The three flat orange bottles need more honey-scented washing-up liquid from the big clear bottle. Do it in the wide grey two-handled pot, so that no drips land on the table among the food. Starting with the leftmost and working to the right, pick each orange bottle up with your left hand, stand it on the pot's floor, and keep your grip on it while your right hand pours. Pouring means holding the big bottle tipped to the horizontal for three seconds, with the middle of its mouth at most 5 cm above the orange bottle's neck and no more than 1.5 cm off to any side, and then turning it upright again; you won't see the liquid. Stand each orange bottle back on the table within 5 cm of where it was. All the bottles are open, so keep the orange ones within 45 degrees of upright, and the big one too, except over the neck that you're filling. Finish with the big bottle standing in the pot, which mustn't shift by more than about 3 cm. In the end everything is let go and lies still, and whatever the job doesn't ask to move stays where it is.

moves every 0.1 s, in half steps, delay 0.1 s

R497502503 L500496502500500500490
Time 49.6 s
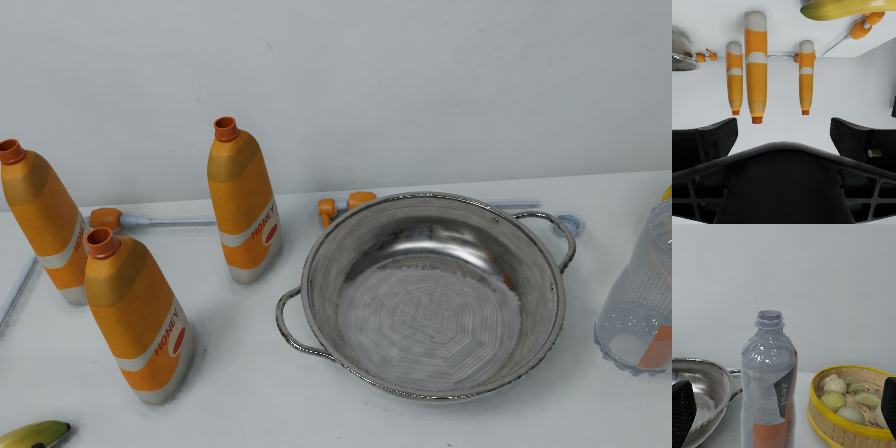C545 R580578290493497600600495507100 L432589287494522597400500494097

R497504505498498500500 L497494505500498500490
R488512518489494502500 L489480520500496502495
R481520530483490502500 L484464535502492502500
R475532546476490505500 L476446558505490503500
R473538553474490506500 L472436576507490504500
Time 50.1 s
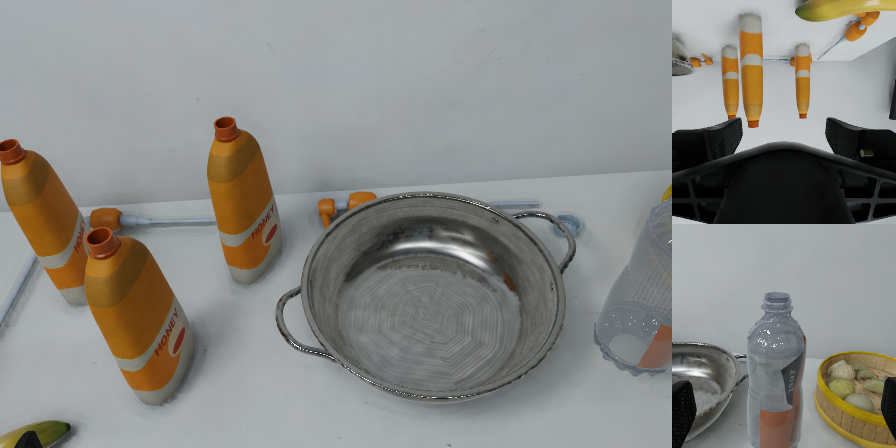C545 R577585295487511599599496513100 L430586292489526596401497489090

R476546558472494506500 L470442594507492504500
R482552560472496504500 L469452602507492506500
R490548553475500501500 L469470610507496504500
R496544546480504498500 L467484616508498502500
R499526533488504497500 L469502618508500500500
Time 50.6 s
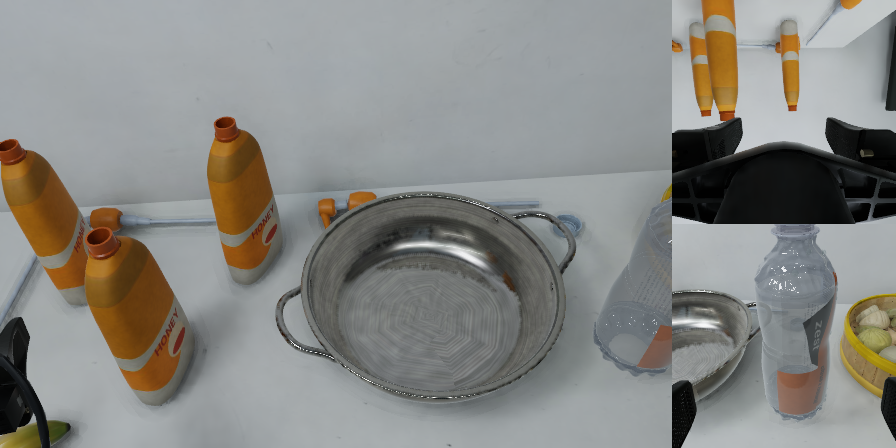C545 R573597303485532594599502516100 L423582311484526595401494485090

R503510523497504497500 L469516618509502498500
R503498515 L468536614509502496500
R500492510 L467552609508502494500
R500490508 L473556590508504494500
R501490506 L477552575510504492500
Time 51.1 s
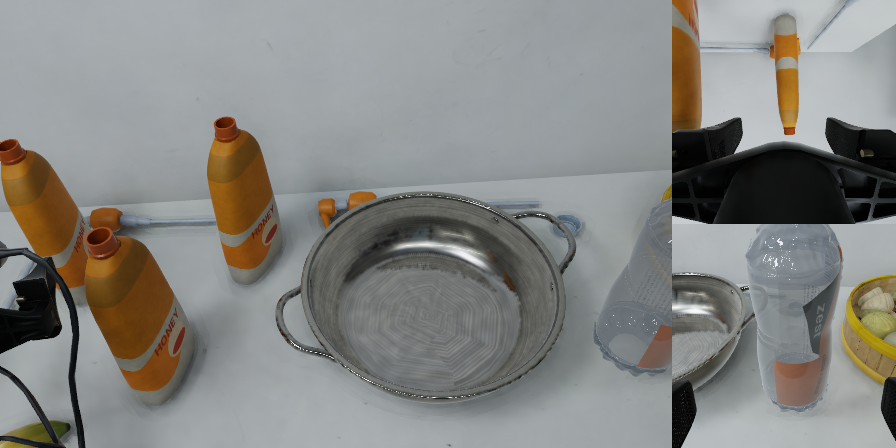C545 R574599305486535593599502514100 L416596334485528595401497486090

R501490506 L485534548510502494500
R501492506 L491516531507502495500
R501492506 L496500518507500497500
R501494504 L497494512507500497500
R499496504 L500492508507500497500
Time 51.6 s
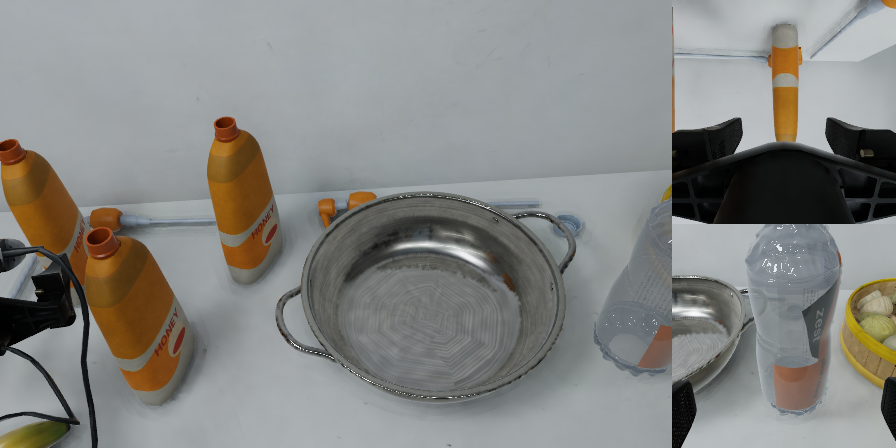C545 R574598306486534593599501514100 L414601339487527595401499486090

L501492506
L501492506
L501492506
L501494504
L500496502
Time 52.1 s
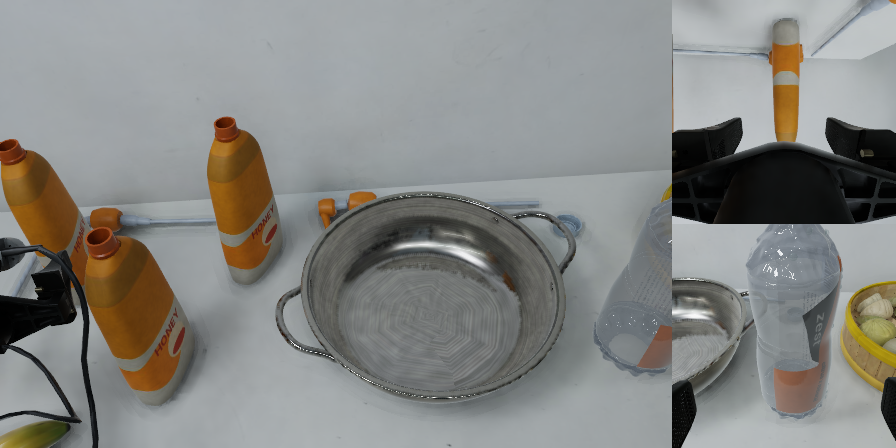C545 R574598306486534593599501514100 L414600339487525596401500487090

hold
hold
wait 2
R498508520 L495504521
R497516538 L493508541
R496526571 L487516573
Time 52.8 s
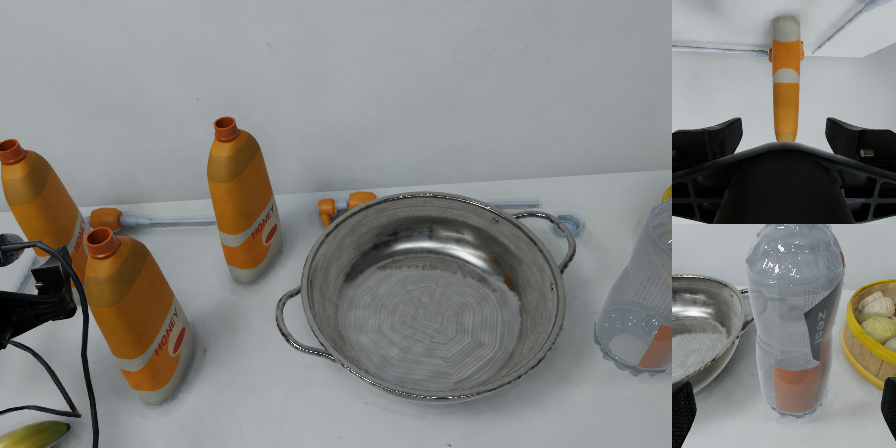C545 R573600308486535593599501514100 L413600343487524596401500487090

R495532595 L483524593
R491532603 L484530599
R491532601 L486534595
R494522581 L489530575494500501484
R496518563 L493524560494500501484
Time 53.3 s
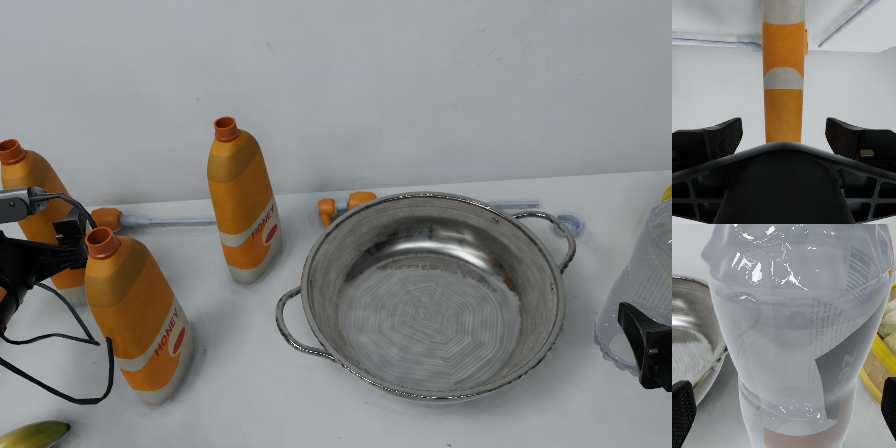C545 R571608328486535593599501515100 L410604362487523596401501487081

R500512537500502500493 L496518536494500501478
R501506521500502500493 L499514520494500499485
R502502509 L503512507496500499494
R503502503 L504510501
R504500499 L504508499
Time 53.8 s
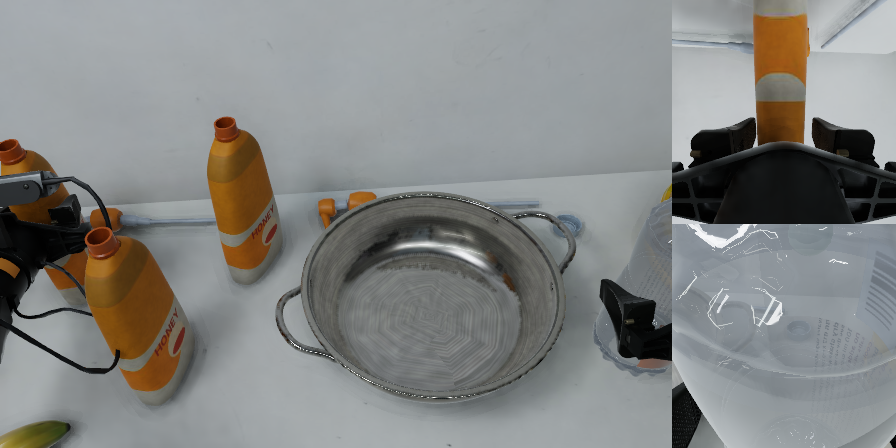C545 R570610333486535593599501515094 L409607367487524596401500487060

R504500499 L504504499
R504500499 L504504499
R504500499 L502504498
R504500499
hold
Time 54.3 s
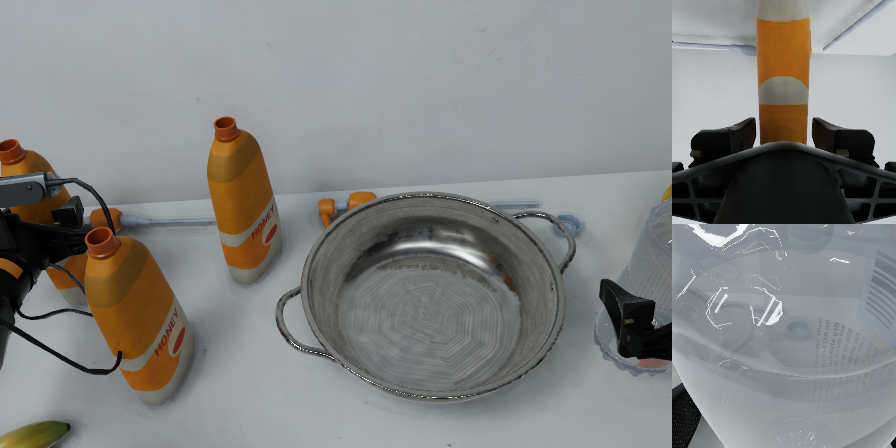C545 R570610333486535593599501515094 L409607367488525596401500487060

hold
hold
hold
hold
R502500498500500500460 L500498500500500500460
R500500498500500500460 L500498500500500500460
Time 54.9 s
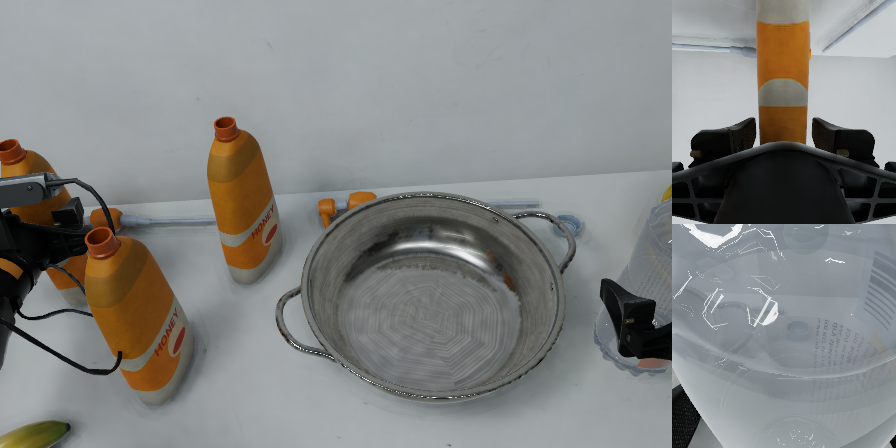C545 R571610334487535593599501514079 L409607367488525596401500487045

R498500498500500500460 L500498500500500500460
R498500498500500500460 L500498500500500500464
R498500498500498498460 L500498500500500500464
R497498497500498498460 L500498500500500500464
R498488498 L500490500
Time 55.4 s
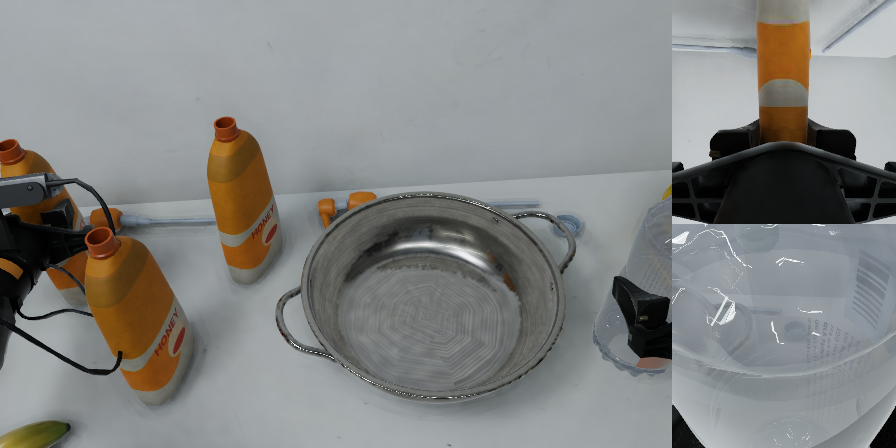C545 R571610333487535593599501514074 L409607367488525596401500487037

R498478500 L500482500
R498450500 L500442500
R497424503 L500404502
R498396510 L501356504510502502490
R497378514508500502490 L502320509520502502490
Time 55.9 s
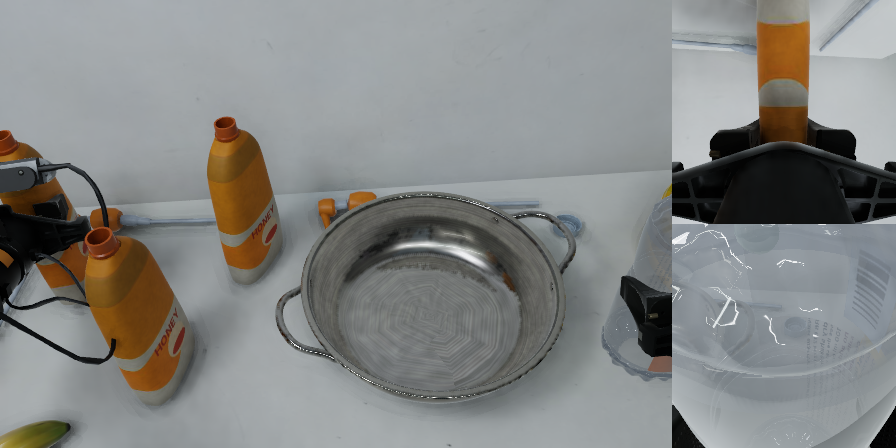C545 R571604331487539591599500514074 L409599366487531594401501486037

R494378517508500502490 L505302507528502504490
R491384521508498502490 L510300502532502505490
R484404535508496502490 L537304492532508505490
R477420546508494502490 L565308484532514503490
R468440560510492502490 L607334473526524502490
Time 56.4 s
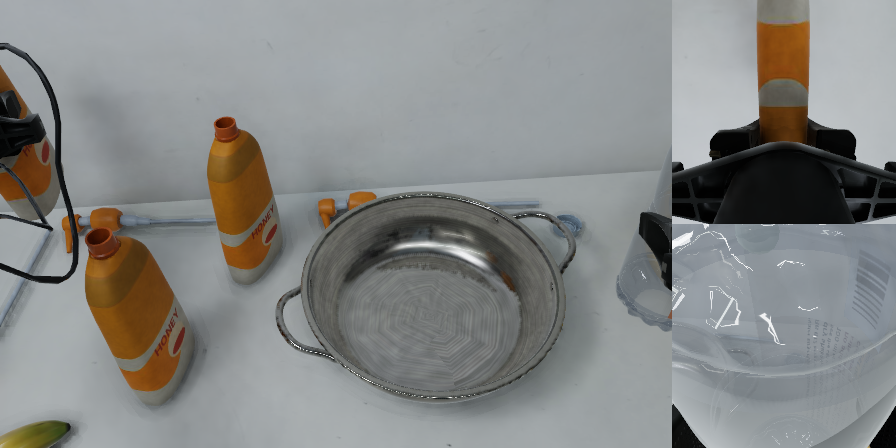C545 R569586337486538591599501515074 L415561366490514599401501490037

R463460572508490502490 L637356466522530503490
R459472579508488502490 L656402464516534502490
R457474580508488502490 L660434463512536501490
R457470582508488502490 L664458466510538500490
R457468582510488502490 L661474467508538500490
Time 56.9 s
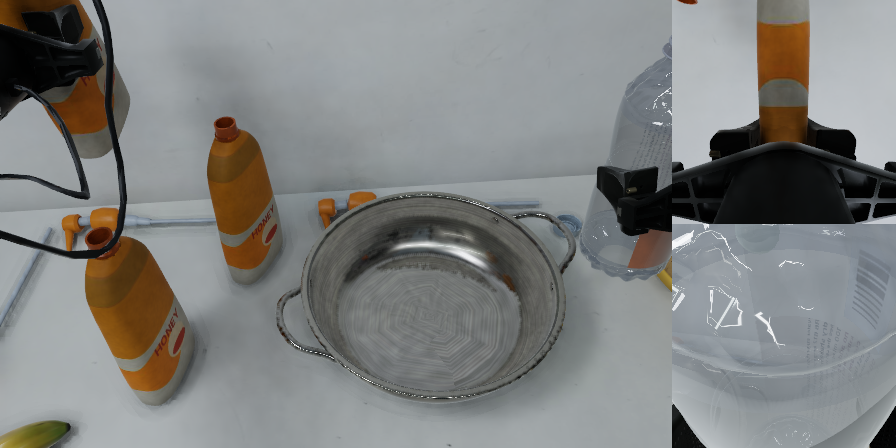C545 R563586350480539590598501521074 L445548360512509599401501512037

R457466582509488504490 L662478471508538500490
R457468580509488504490 L662476473508536500490
R455468580507488504490 L663476478508536500490
R455468580508488502490 L661476485509534498490
R457468580510488500490 L662498492507532497490
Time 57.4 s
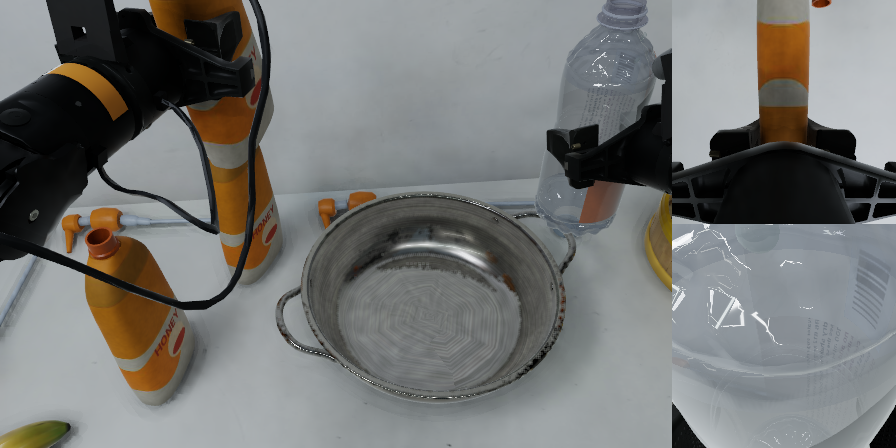C545 R556587366474539588596501528074 L480549355538509592408500538037

R457468579513488499490 L663518496504532499490
R464466568518488492490 L658550501502528500490
R467464556522488486490 L655568505502526500490
R472460535527488481490 L628586505500520502490
R473454519531488480490 L605596507497516503490
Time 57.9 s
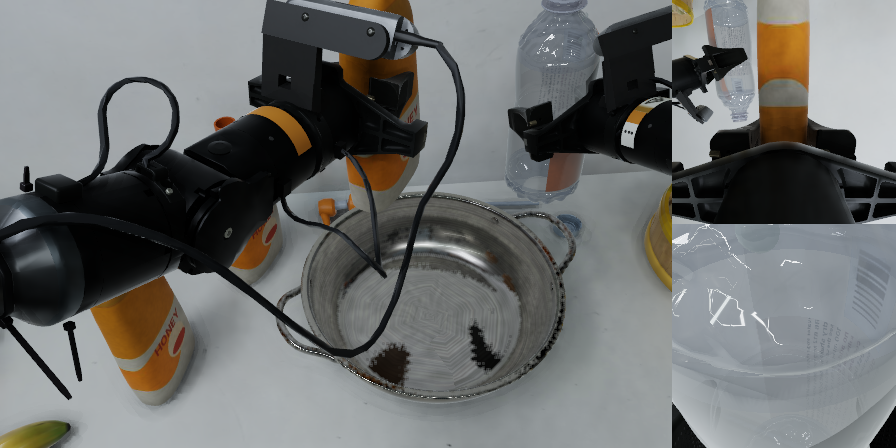C545 R550589377470538588593491536074 L513568354555519581417500556037

R470448504534486477490 L564600508497510503490
R467446492534484475490 L537600508497504503490
R463456483532482475490 L517592508502502500490
R460458477532482475490 L507590506504500499490
R462456477532482478490 L505576505507500497490
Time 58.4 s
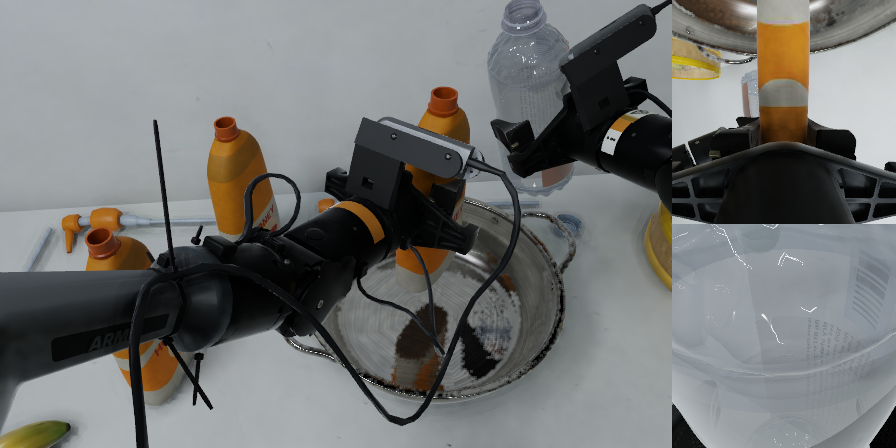C545 R545590375466532588584468544074 L520596354557531576420500560037

R465454482529484480490 L505562505510500494490
R474452488525488487490 L506530508512500492490
R481454494523490491490 L507508506512502492490
R486452497519494498490 L505498505510502494490
R489450502516496502490 L503500503507502495490
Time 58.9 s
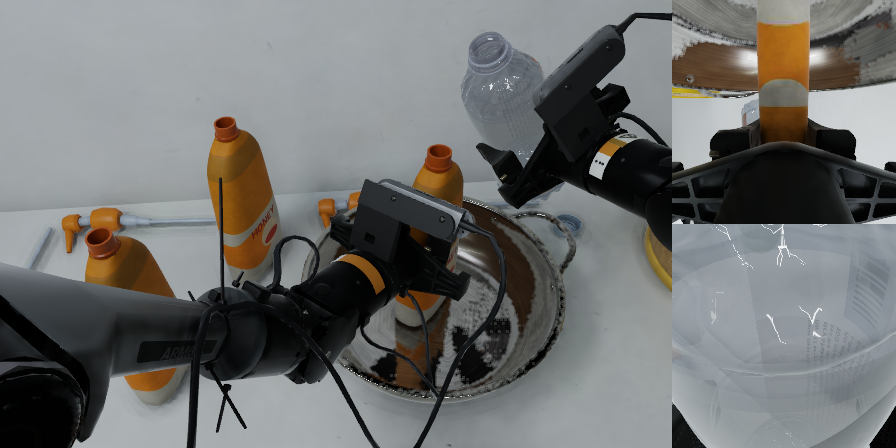C545 R541591372462529588575454548074 L520607354557529577420500560037

R491450502513498505490 L502502502505500497490
R491450502513498505490 L502504502
R491450502513498505490
R491450502513498505490
R493456503511498505490
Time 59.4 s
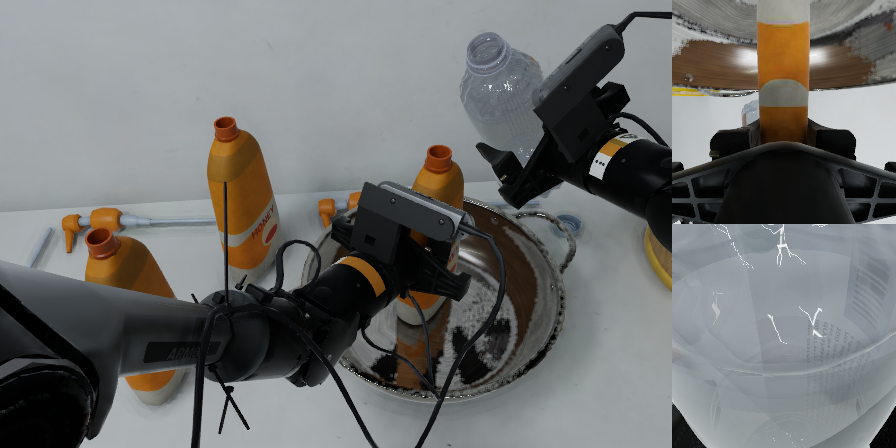C545 R541588372461527588574453547074 L520607354557528577420500560037

R495468505509500504490
R497480503
R499490504
hold
hold
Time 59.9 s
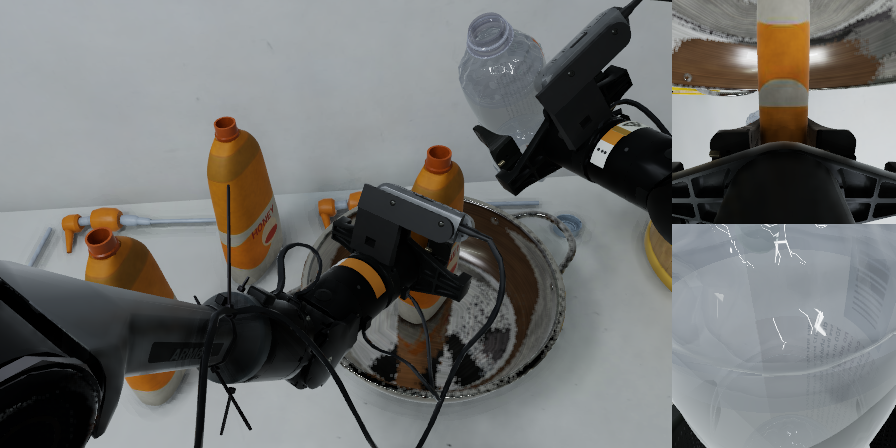C545 R540584372461523589575452545073 L521607354558526577420500560037

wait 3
R498506500500498498490 L500500498
R497508497501498496490
R491516496502496490490
R487526493505494487490
R487534493506492485490
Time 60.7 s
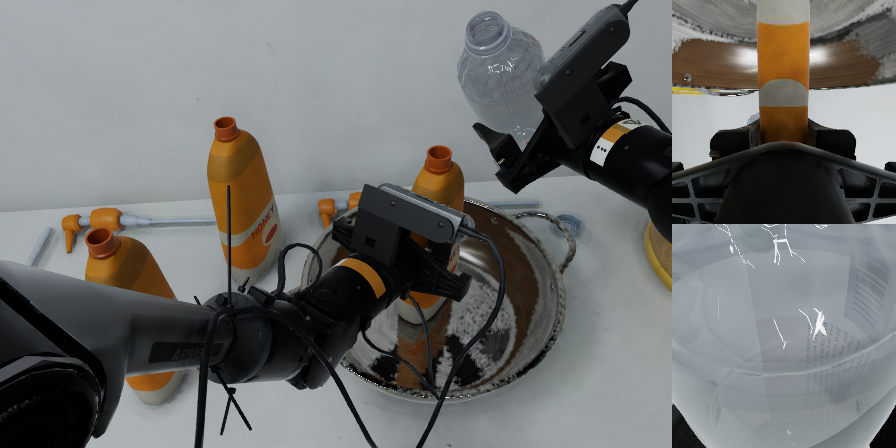C545 R539584372460521589572447545073 L521607354558526577420500560037

R487544493504492484490
R492550492501494486490
R492550492499494485490
R494550492501494486490
R494548492502494484490
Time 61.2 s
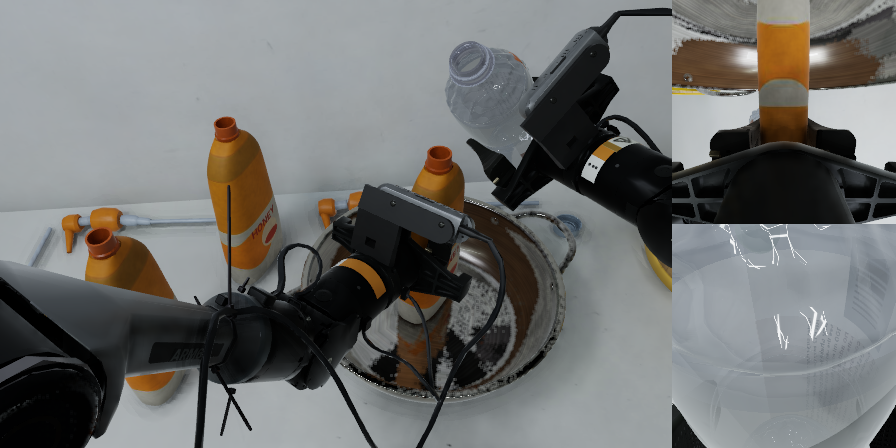C545 R538588372458521588566440545073 L521607354558526577420500560037

R497546495502492482490
R499542496502492482490
R502530498505492479490
R506522501508492473490
R513508507512492466490
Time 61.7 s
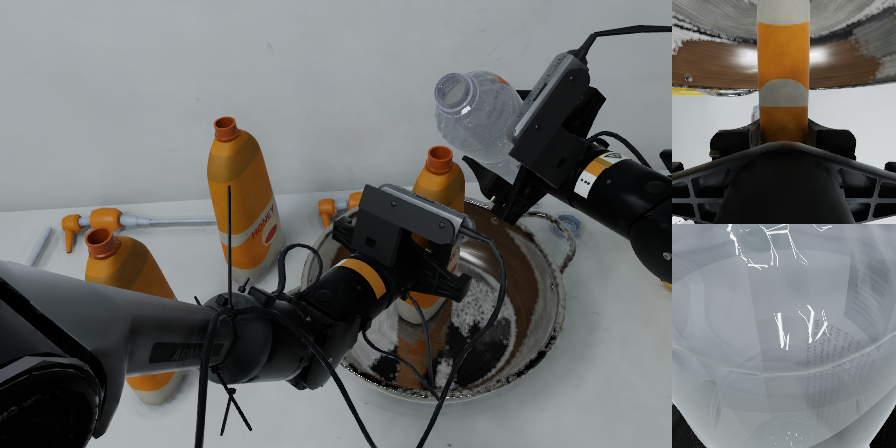C545 R537591371456521587556430545073 L521607354558526577420500560037

R520496513517492461490
R522474519529496453490
R526460520537498445490
R525448518544500442490
R523438516547502445490
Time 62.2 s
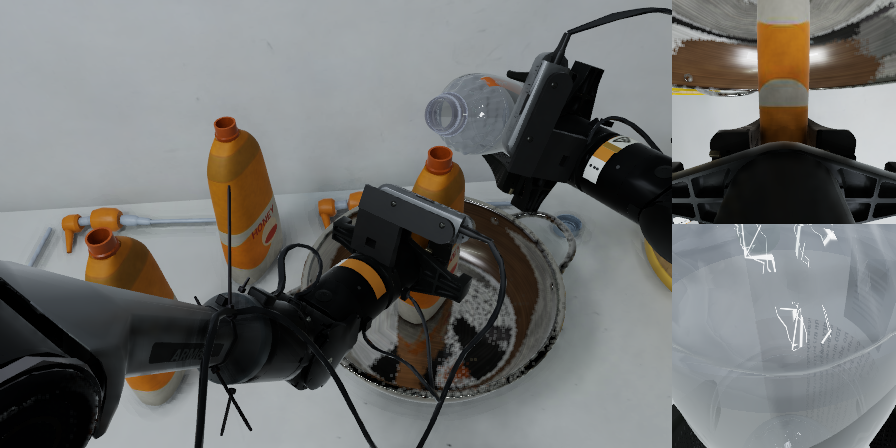C545 R540584375457515589523406527073 L521607354558526577420500560037

R518436512546502451490
R513436507543502454490
R509448504535502465490
R508458502527502471490
R508476502516502483490
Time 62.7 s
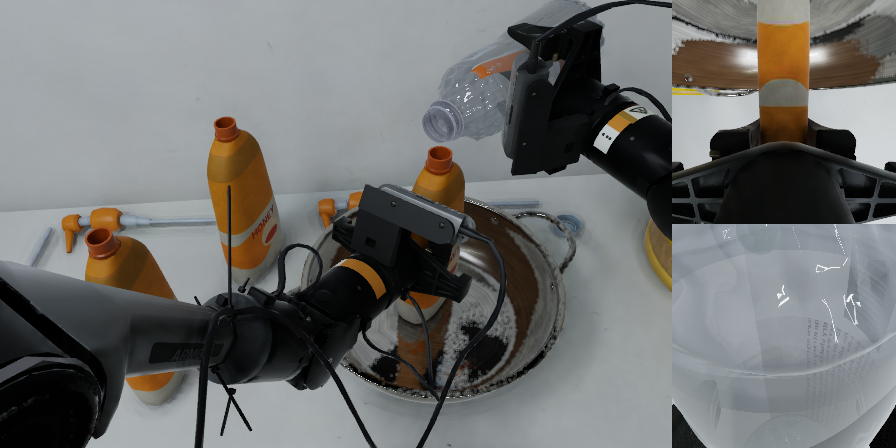C545 R541574377459503591496400502073 L521607354558526577420500560037

R508488502508502492490
R508494502
R508496502
R508496502
R508498502
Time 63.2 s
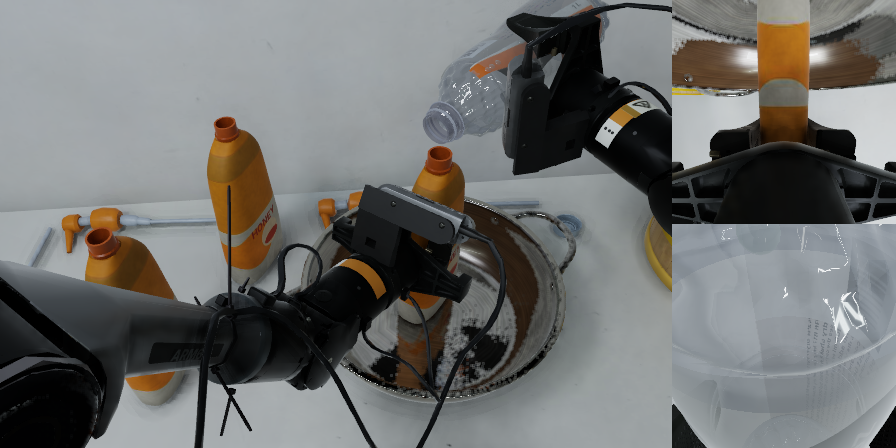C545 R541573377459502591493400500073 L521607354558526577420500560037

R506498501
hold
hold
hold
hold
hold
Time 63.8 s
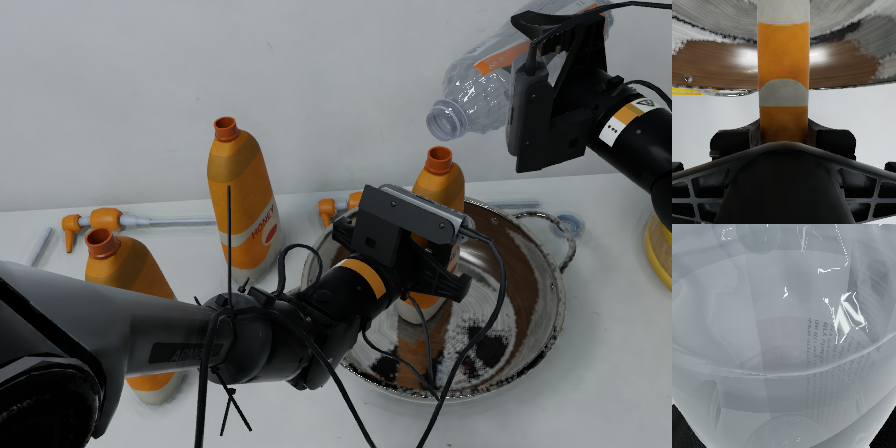C545 R542573377459502591493400499073 L521607354558526577420500560037

hold
hold
hold
hold
hold
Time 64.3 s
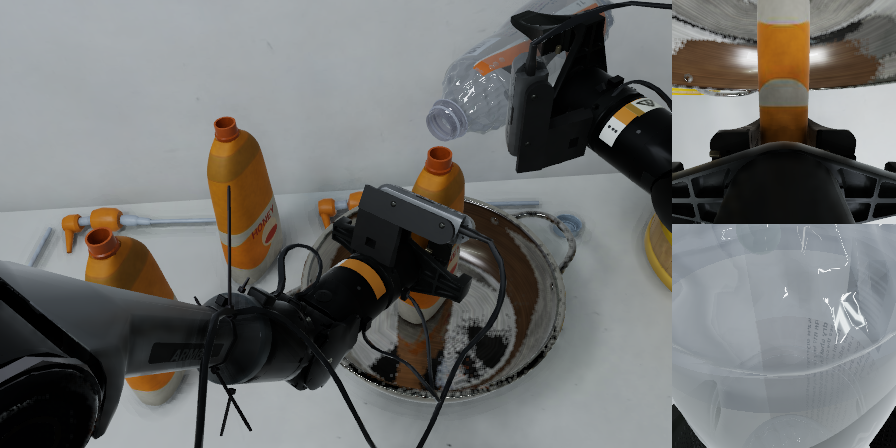C545 R542573377459502591493400499073 L521607354558526577420500560037

hold
hold
hold
hold
hold
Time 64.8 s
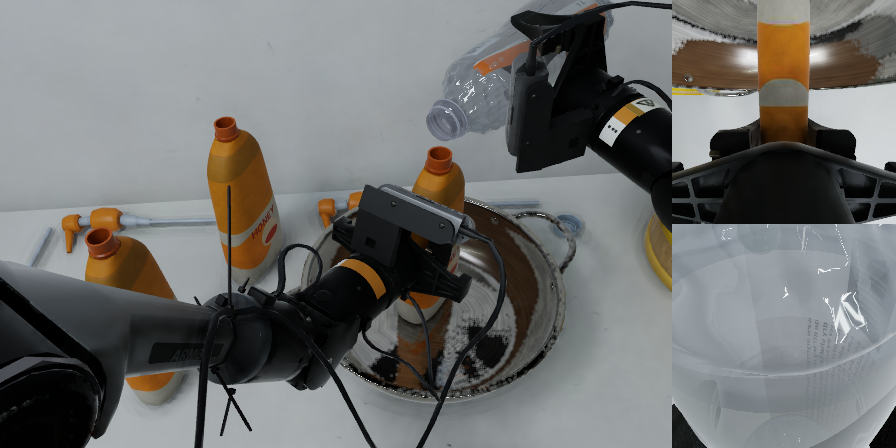C545 R542573377459502591493400499073 L521607354558526577420500560037

hold
hold
hold
hold
hold
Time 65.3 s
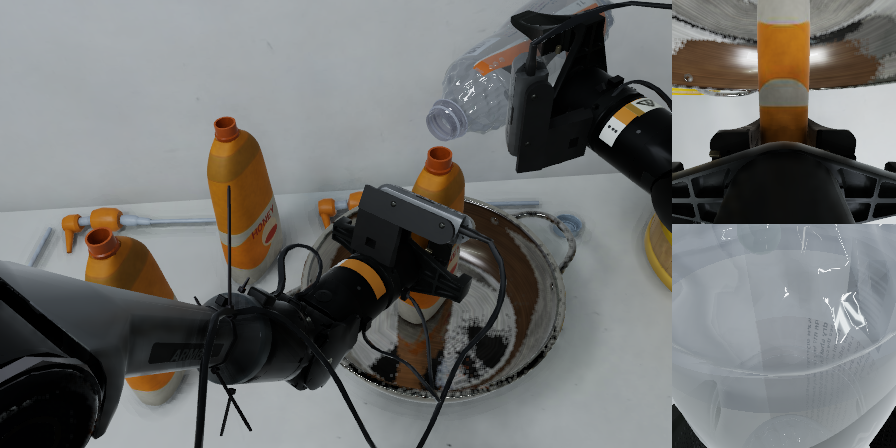C545 R542573377459502591493400499073 L521607354558526577420500560037

hold
hold
hold
hold
hold
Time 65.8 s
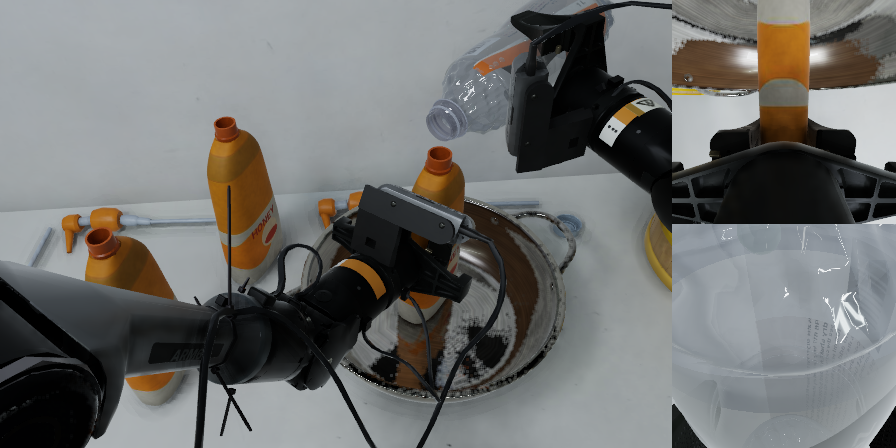C545 R542573377459502591493400499073 L521607354558526577420500560037

hold
hold
hold
R502508500492500508490
R502518500486500515490
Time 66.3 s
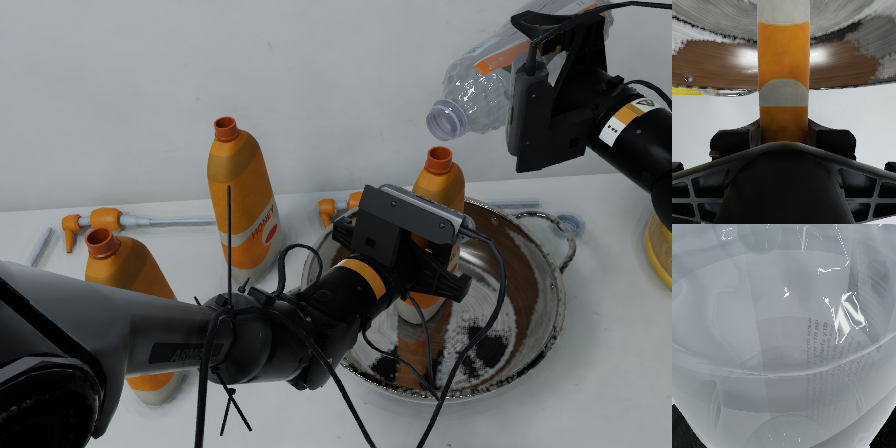C545 R542573377459502591494400500073 L521607354558526577420500560037

R502534498473500529490
R501552496463500537490
R498572491452500547490
R491588488445498551490
R484596482442498555490
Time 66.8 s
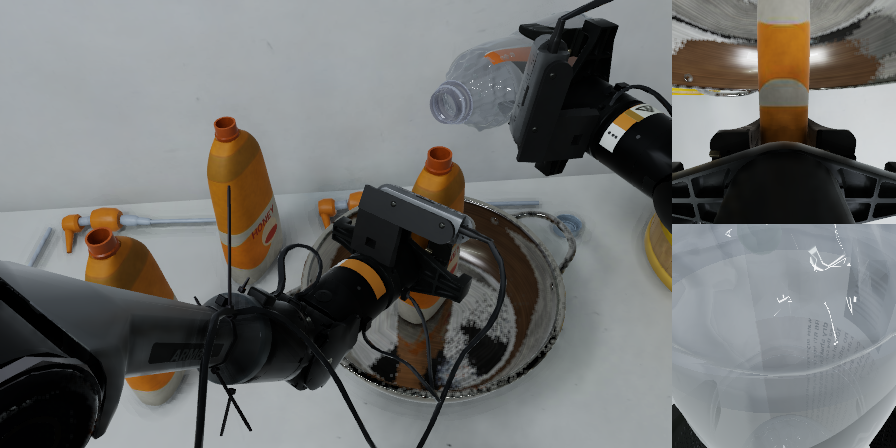C545 R542579376458511590526406523073 L521607354558526577420500560037

R479600477440500556490
R479590477450502550490
R478576479460504542490
R480556481472504533490
R481540483477504528490
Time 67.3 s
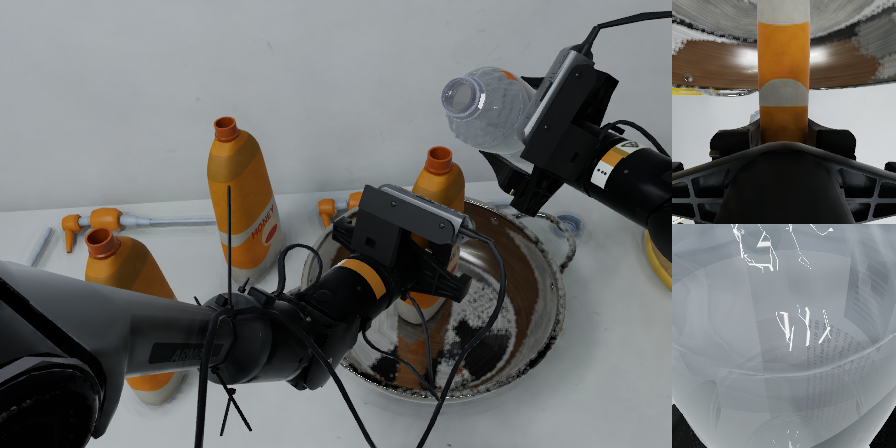C545 R540590372457521588553427543073 L521607354558526577420500560037

R484522488483504523490
R488510491485506521490
R491496494485506519490
R495486495485506519490
R500474500485508521490
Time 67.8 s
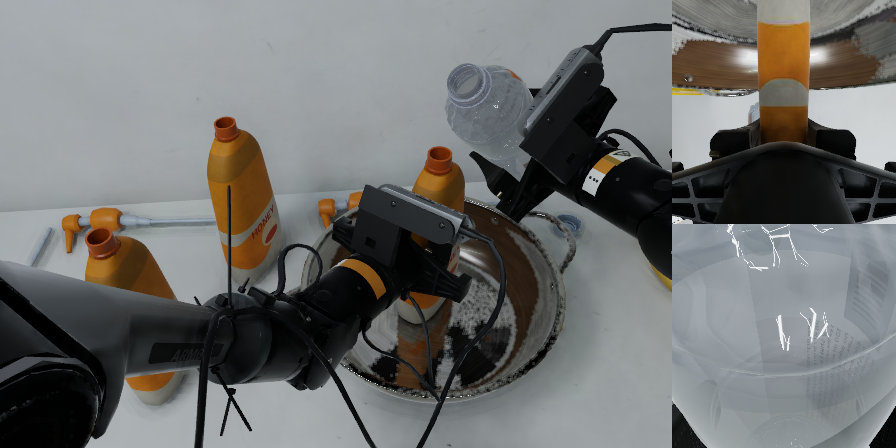C545 R539589371459522588566441546073 L521607354558526577420500560037

R503464505484510525490
R509464512484512527490
R512470517481512530490
R525484526476516535490
R536494533472520541490
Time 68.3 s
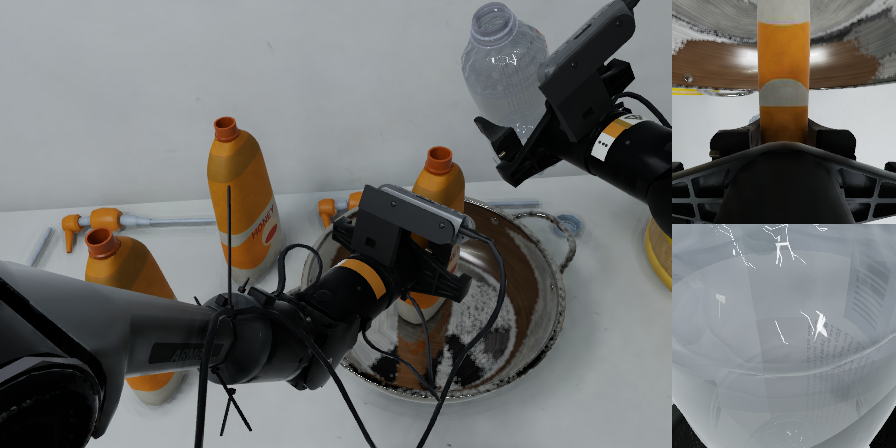C545 R541582375462522590580459544073 L521607354558526577420500560037

R540506534468522540490
R535518528464520539490
R520530519466514533490 L500490500
R512536511467510529490 L500482500
R503532505473506520490 L500444500
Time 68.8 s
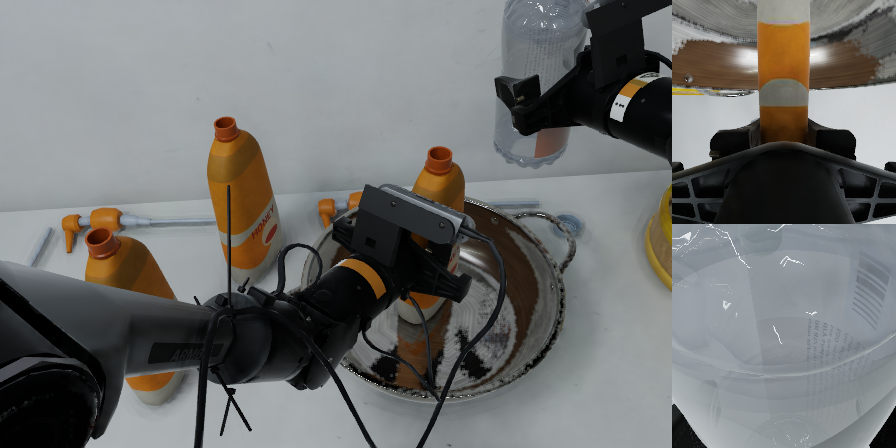C545 R547580380467529590593491537073 L521607354558527577420500560037

R500528500476502515490 L500404502
R500522500484502507490 L499354504510500494490
R502522500489502502490 L498308508518500486490
R503520503493502496490 L476282507527496480490
R505518503495502497490 L451278501532494477490
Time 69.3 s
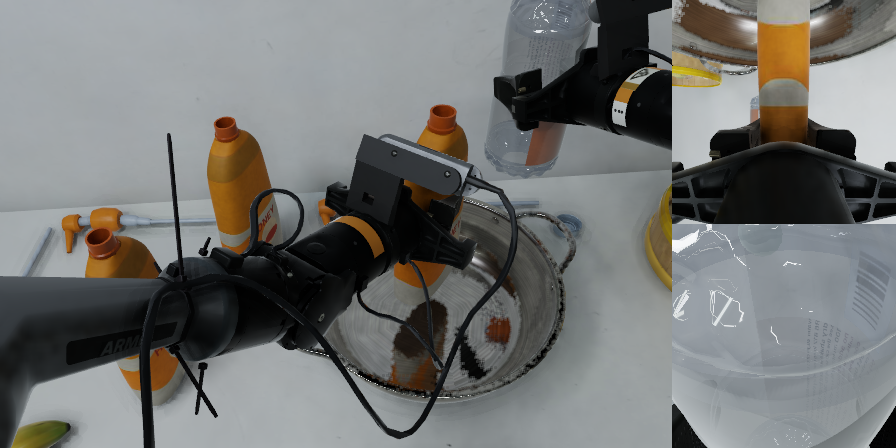C545 R547581379465533588593502536073 L519584352557526577420501559037

R505518503495502497490 L406286497534486479490
R505520503495502497490 L370292493531480480490
R505518503495502497490 L342326493526474485490
R504512501 L330356492521472488490
R502506500 L324402497516468493490
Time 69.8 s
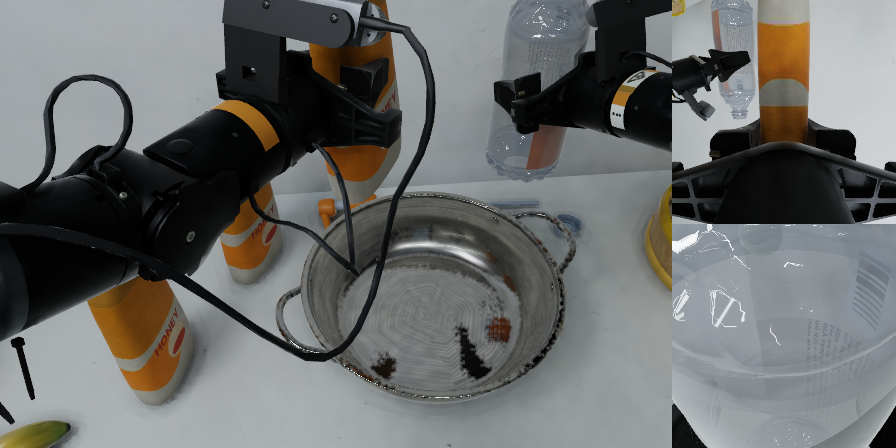C545 R547583380466536587593501535073 L494553352547511587412501548037

L325438501513466497490
L326458508511464498490
L327464514511464498490
L329466521511462496490
L332468525513462499490
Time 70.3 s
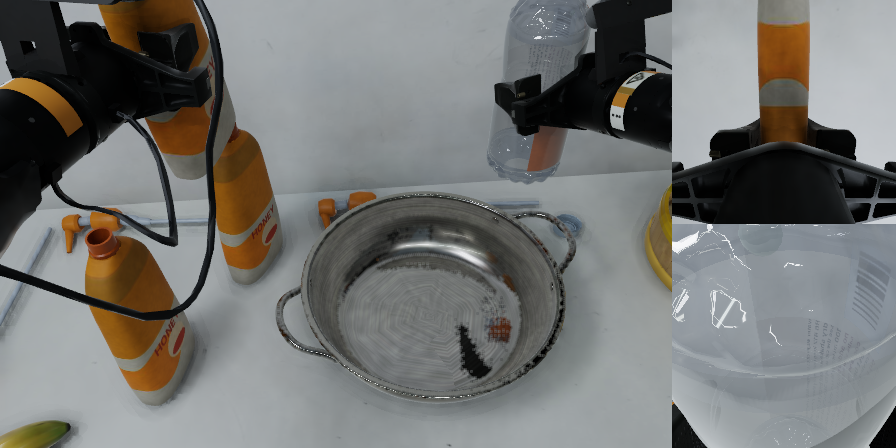C545 R547583380467536587594501535073 L456550355521511597402500521037

L337488533511464498490
L339510541510466500490
L347546551506470501490
L352568555502472502490
L380588549498478502490
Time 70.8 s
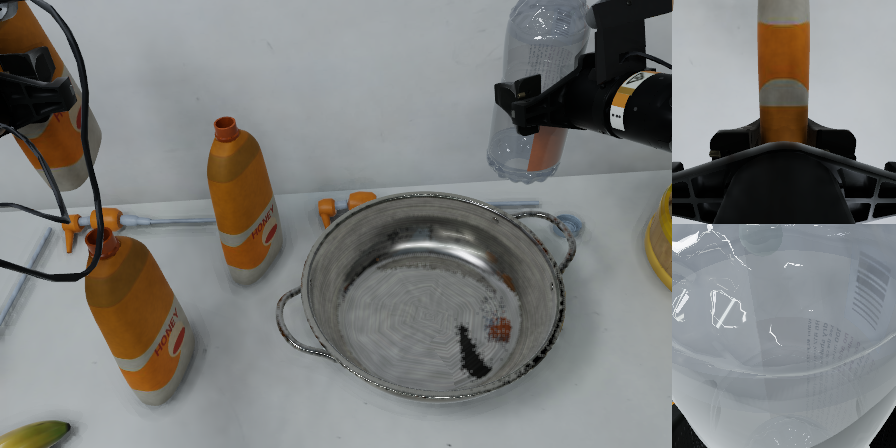C545 R547583380467536587594501535073 L419565363493518598400500493037

L406596542496484501490
L444598528496492499490
L471600518496496499490
L485594511
L491586510506500501490
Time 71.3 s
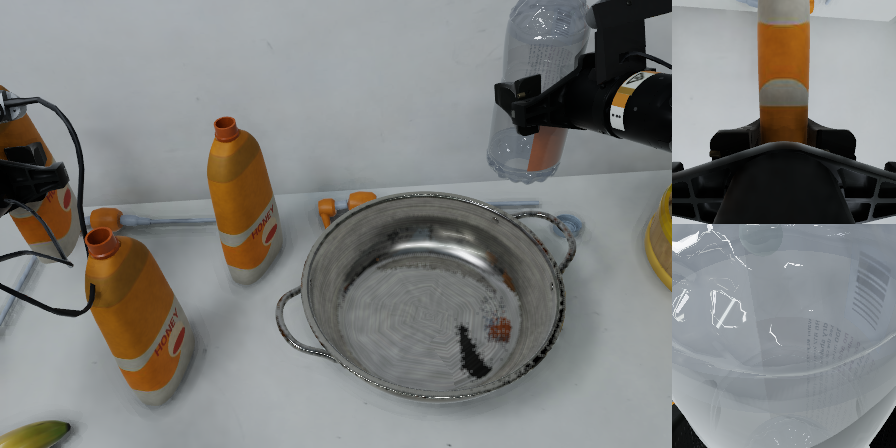C545 R547583380467536587594501535073 L410592366488531594401501487037

L496566509512500503490
L495550511516500504490
L495520511518500504490
L497500512518502504490
L498496510512502503490
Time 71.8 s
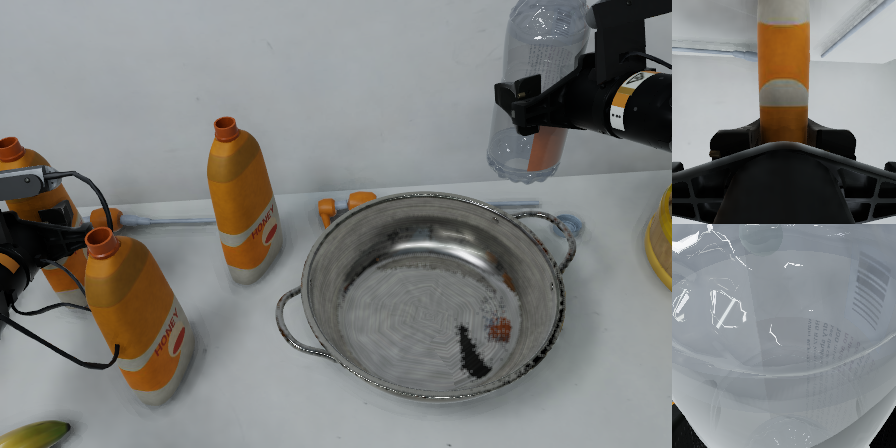C545 R547583380467536587594501535073 L409607366488530595401501487037

L497498505510500502490
L497498505508500502490
L497498503506500501490
L497498503
L497498503
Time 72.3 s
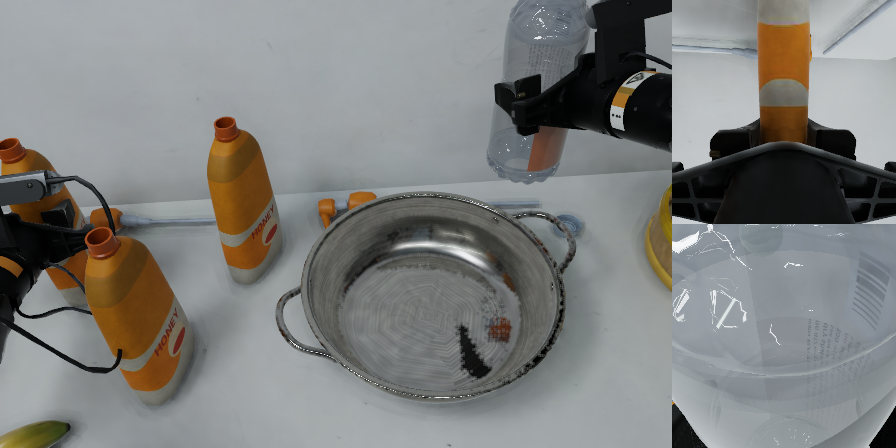C545 R547583380467536587594501535073 L410607367488527595401501487037

L497498503
L497498503
L498498502
hold
hold
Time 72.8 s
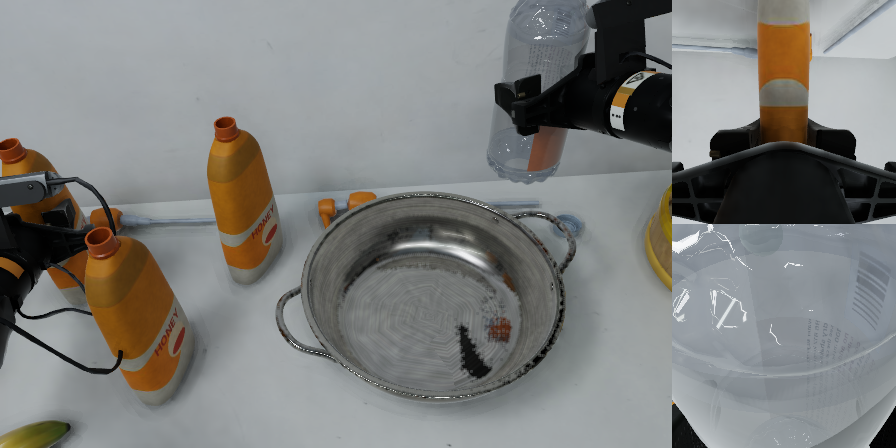C545 R547583380467536587594501535073 L410607367488526596401501487037

hold
hold
L500498500500500502530
L500498500500500502530
L498498500500500500523
hold
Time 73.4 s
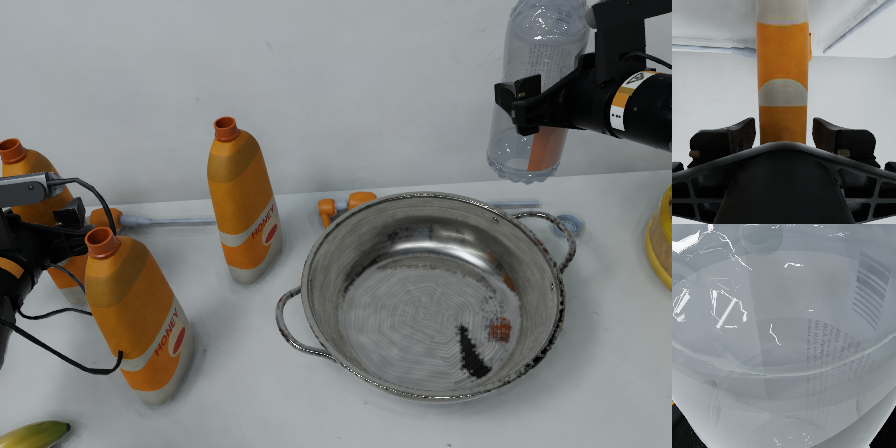C545 R547583380467536587594501535073 L409607367488526596401500487065

hold
hold
hold
L503496497500500500524
L502492492500500500524
L504476472500500500511
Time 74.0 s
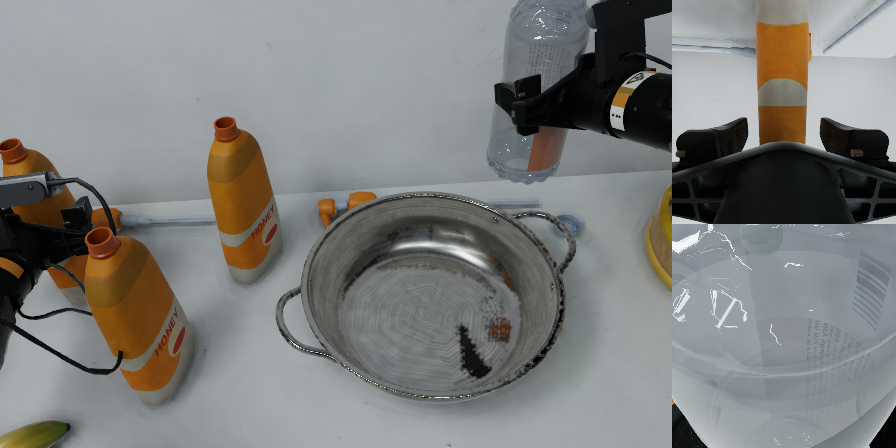C545 R547583380467536587594501535073 L410607366488526596401500487088

L506458454
L512436429
L512424412
L517420399506498501500
L522420392512498503500
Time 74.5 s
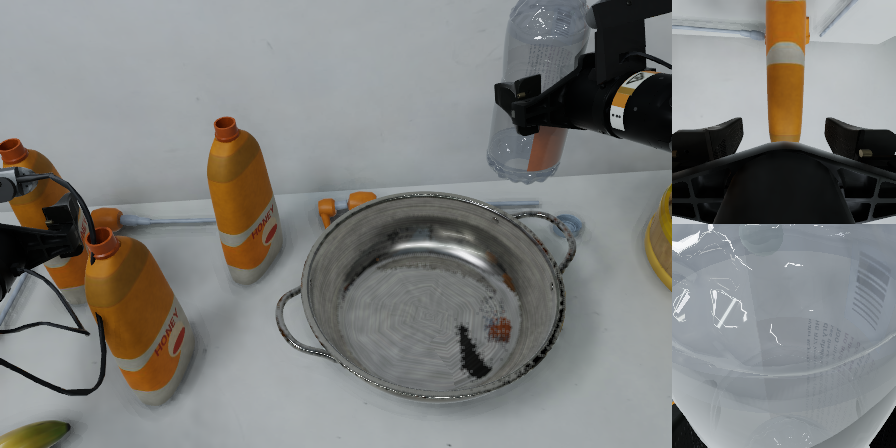C545 R547583380467536587594501535073 L412593353488523596401501487088

L534426389512502503500
L540428388512504503500
L554448389506508501500
L568470388500514502500
L582508393490520500500
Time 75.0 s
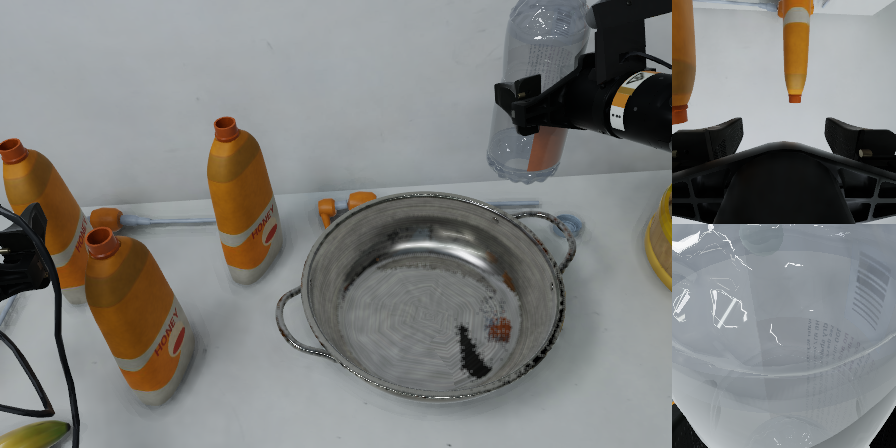C545 R547583380467536587594501535073 L422578330491514598400500490088

L592534402484526500500
L589568418473528500500
L581590432467528501500
L558594454471520502500
L538590470479514503500
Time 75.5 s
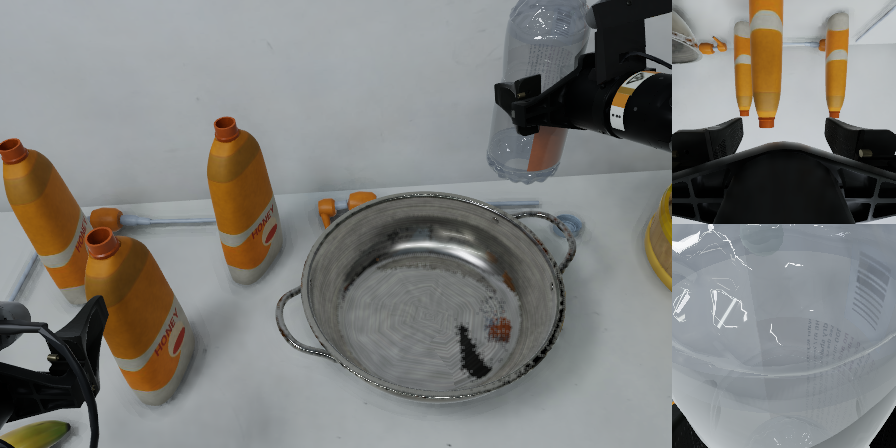C545 R547583380467536587594501535073 L441591313510530595401501511088

L516562485489508504500
L505534495
L502512498
L500506500
L498504500
